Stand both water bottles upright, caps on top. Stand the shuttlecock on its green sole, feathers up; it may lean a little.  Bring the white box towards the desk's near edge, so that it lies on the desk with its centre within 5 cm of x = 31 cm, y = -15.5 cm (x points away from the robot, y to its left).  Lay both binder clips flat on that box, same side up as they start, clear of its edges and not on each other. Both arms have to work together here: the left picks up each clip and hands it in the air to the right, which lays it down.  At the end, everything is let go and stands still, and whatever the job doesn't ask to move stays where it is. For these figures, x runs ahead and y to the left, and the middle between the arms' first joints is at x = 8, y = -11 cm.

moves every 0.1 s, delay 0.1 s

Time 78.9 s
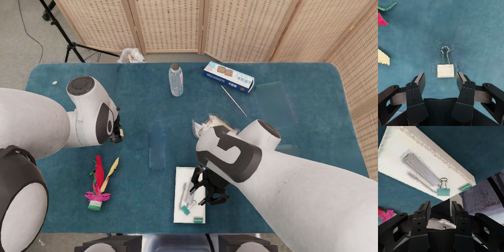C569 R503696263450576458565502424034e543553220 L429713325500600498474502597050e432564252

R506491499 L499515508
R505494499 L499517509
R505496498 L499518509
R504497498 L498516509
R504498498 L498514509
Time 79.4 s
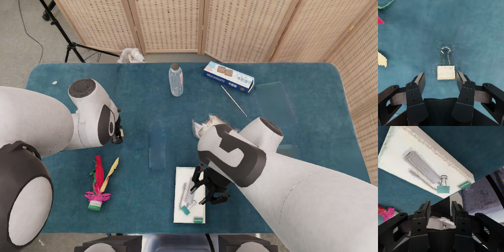C569 R503695264450576458565502424034e544553217 L429716325500600498474502597050e432565253

R504498498 L498511509
R503497499 L499509509
R502498499 L499508509
R501498500 L499508508
L499508507
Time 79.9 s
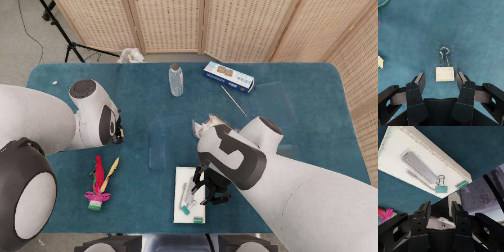C569 R504694263451576458565500424034e544552216 L429718326501600499474501597050e433566255

L499507504
L500504503
hold
L501498500
L501497499
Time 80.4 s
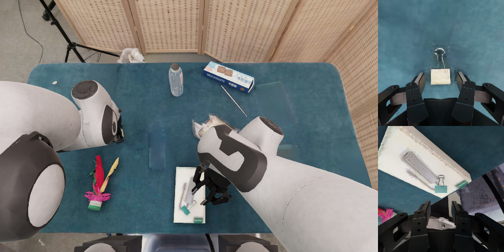C569 R504694263451576458565500424034e544552216 L428720327500600500474500597050e433568257

L501497499
L501497498
L501497498
L501497498
L501497498
L501497498
L501497498
L501497498
L501497498
L501497498
L501498498
L500499497
L500500497
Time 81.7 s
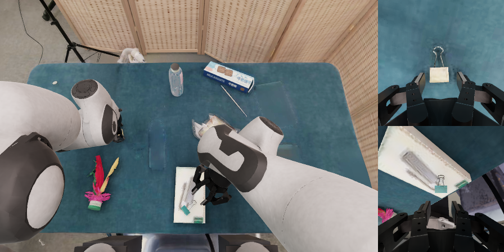C569 R504694263451576458565500424034e544552216 L429719328500600500474500597050e433567257

L499500497
hold
hold
hold
hold
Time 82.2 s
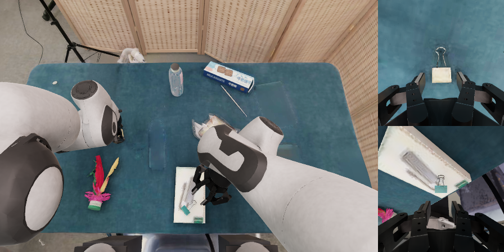C569 R504694263451576458565500424034e544552216 L429719327500600500474500597050e433567257

hold
L499500501500499501460
L499500501500499501460
L499500501500499501460
L500500501500499500467
L500501500500499500472
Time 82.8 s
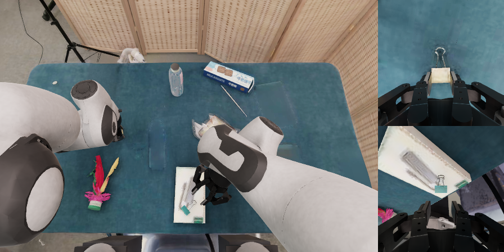C569 R504694263451576458565500424034e544552216 L429719327500600500474500597028e434567256

L500501500500499500472
L500501500500499500472
hold
hold
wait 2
R493500514499500502500 L501487499500501500490
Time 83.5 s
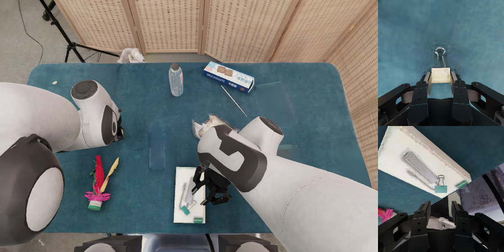C569 R504694263451576458565500424034e544553217 L429719327500600500474500596028e433566256

R487498527497500503500 L502473498500503500490
R485498530497500504500 L502469498500504500490
R481499536495500504500 L504470494500509500490
R479500540494500505500 L506476489499513501490
R477499543493500505500 L507482485499516501490
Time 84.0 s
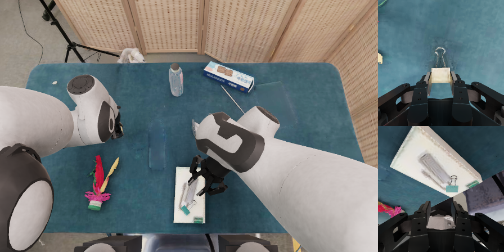C569 R500692273448574457565501424034e544554225 L430711327501600501478500598028e432564251

R481500536494500504500 L505488486499515501490
R480500537494500504500 L506490485500519501490
R478499538494499504500 L507490484500522501490
R480497532495499503500 L507491486500521501490
R485497523496499502500 L510489485500523501490
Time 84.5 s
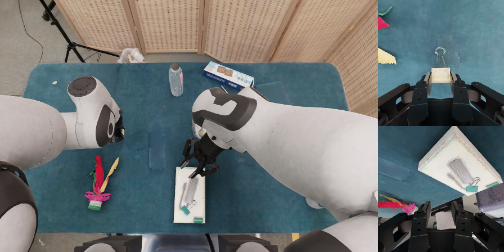C569 R494692286444568453565501424034e544557238 L433708322501600500496500600028e431560246

R490498512 L513488483500526501490
R494497504 L515487481500529501490
R496496501 L516487479500531500490
R496495500 L516486479500532500490
R496495501 L515486478500532500490
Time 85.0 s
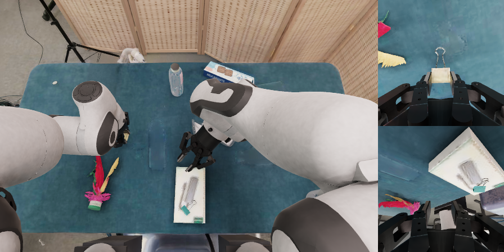C569 R492692289444567451565500424034e544559244 L439706317501600500527500596028e430558240

R496497501 L515487479500532501490
R497498500 L515487479500531501490
R498499499 L515487479500531501490
R498500498 L515488479500532501490
R498500498 L515488479500532501490
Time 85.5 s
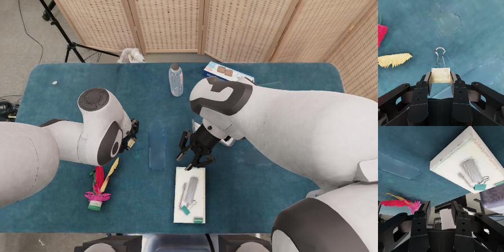C569 R492692290444566451565499424034e543559244 L445703310500600499559500581028e429556234

R498500498 L514488479501532501490
L514488479501532500490
L514489479501532500490
L514489480501531501490
L514489480500531501490
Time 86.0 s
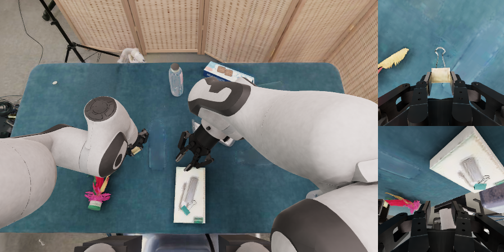C569 R491692289444566450566499425034e543559244 L451701303501600500583499555028e428554227

L515489480500531501490
L515490481501532501490
L514490481501532501490
L514491480501532501490
L513491480501532501490
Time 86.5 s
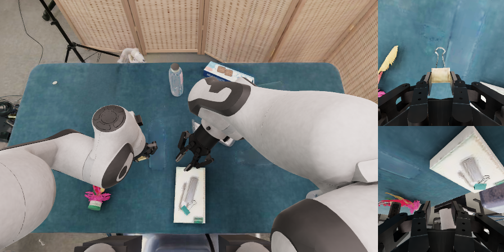C569 R491692289444566450566499425034e543559244 L457699296501600499597499523028e427553222

L513491481501531501490
L514491481501531501490
L514491481501532501490
L514492481501532501490
L514492481501532501490
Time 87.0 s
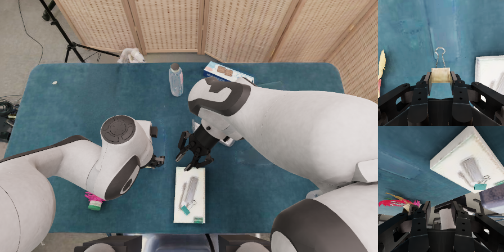C569 R491692289444567451566499425034e543559244 L463697289501600499599499487028e425552217

L513492481501532501490
L513493481501531501490
L513493482502531501490
L513493482502531501490
L509494487502524501490
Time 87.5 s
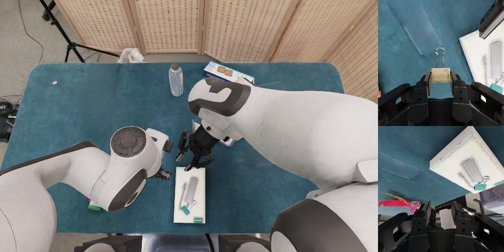C569 R491692289444567451566499424034e543559244 L470696281501600499587499451028e424552214

L507494489501521501490
L506494491501520501490
L505495492501519501490
L505495493501517501490
L504495493501516501490
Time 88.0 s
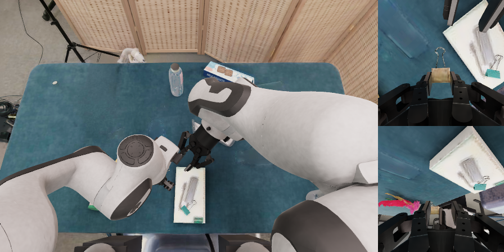C569 R491692289444567451566499424034e543559243 L473696278501600499578499437028e423552212

L504495493502516501490
L505495492502516501490
L504495493502514501490
L502495496502511500490
L500495499501508500490
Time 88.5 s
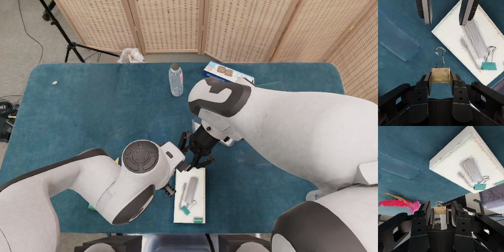C569 R491692289444567451566499424034e543559243 L475696275500600499569499428028e423552212

L499495501501506500490
L498495501501505500490
L498495501501505500490
L498496501501504501490
L498497501
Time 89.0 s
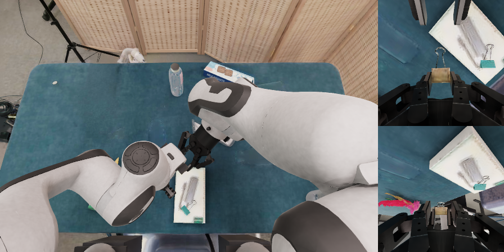C569 R491692289444567451566499424034e543559243 L475695275500600499566499425028e422552211

L498498500
hold
hold
hold
hold
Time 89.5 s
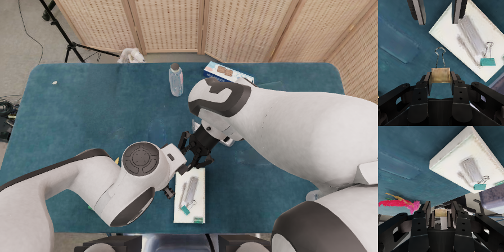C569 R491692289444567451565499424034e543559243 L474695275500600500565500424028e421552210

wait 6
R494503495
R488505490
R488506490
R487507488
R487506489
R488506490
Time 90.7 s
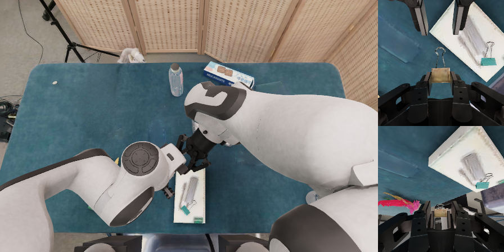C569 R488693286443566451565499424034e542559243 L474695275500600500565500424028e421552210

R489505491501500500500
R492504493
R493503493
R493503493
R492503493
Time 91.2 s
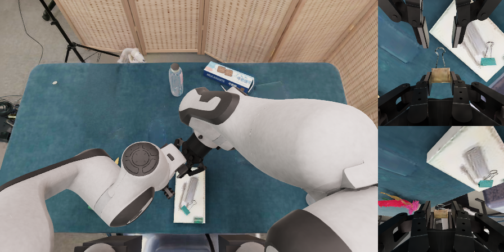C569 R485694284443566451564499423034e541559243 L474695275500600500565500424028e421552210

R492503493
R494502495
R496501497
R497501498
R498500499
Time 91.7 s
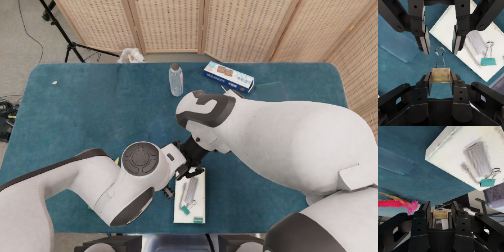C569 R483695282443567451564499423034e541559243 L474695275500600500565500424028e421552210

R498500499
R498500499
hold
hold
hold
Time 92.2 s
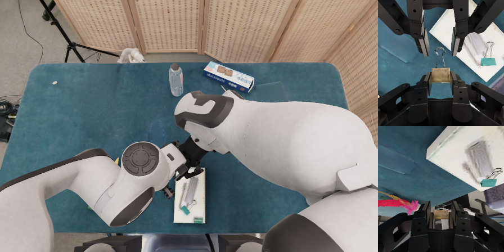C569 R483695282444567451565499424034e541559242 L474695275500600500565500424028e421552210

hold
hold
R501500500500500500466
R501500500500500500466
R501500500500500500467
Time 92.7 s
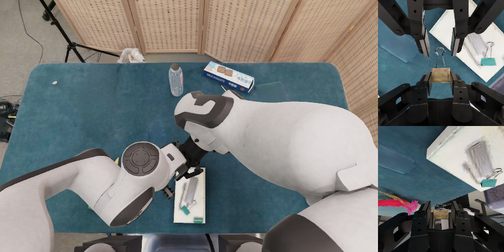C569 R483695282444567451565500424018e541559242 L474695275500600500565500424028e421552210

R501500500500500500482
R501500500500500500489
R501500500500500500489
R501500500500500500489
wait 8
L500501501500500500522
L500501501500500500522
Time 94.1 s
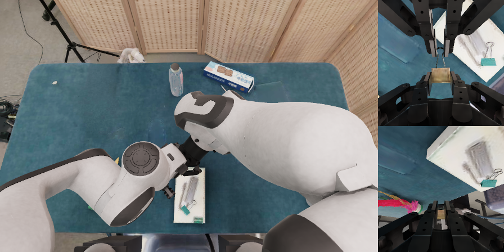C569 R483695282444567452565500424011e541559242 L474695275499600500565500424032e421552210

L500500501500500500522
L500500500500500499514
hold
R499499501
hold
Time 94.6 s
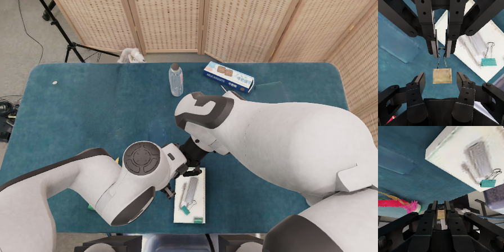C569 R483695282444567452565500424011e541559242 L474695275499600500565500424050e421552210

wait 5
L494492498
L489484496
R514503500502500498490 L488485507497497501516
R528507500504500495490 L487486518495494503516
R540515499506500493490 L479491515492491504514
